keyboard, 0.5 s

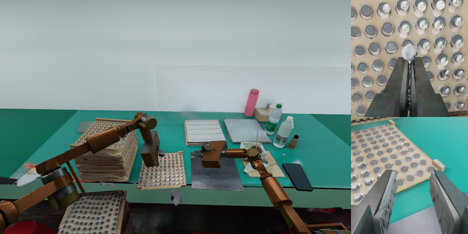R 111 643 647, -81 42 41, 45 -1 89, 21. L -91 653 586, 20 98 0, -6 1 -100, 0. Base. Camera 742, 0 54 84, 100 0 0

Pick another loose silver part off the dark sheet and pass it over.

R> d13 f20 w18 e5 x1 L> a21 f14 w2 q1 j4
